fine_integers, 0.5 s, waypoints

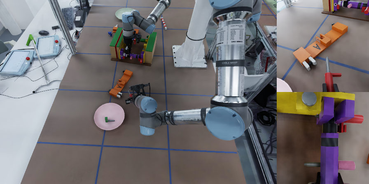R 500 62 64, -2 21 -98, 18 96 20, 31. L 446 496 84, 34 -60 -73, -92 -38 -11, 16. Camera 377 1112 1026, 3 -58 -82, -100 -4 0
49992,6158,6391,-2699,-30758,-3221,3109,44559,49622,8448,21777,-15209,9527,1582

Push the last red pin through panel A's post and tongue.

49973,6171,6393,-2696,-30768,-3232,2,52907,30109,7652,18335,-18705,10093,4
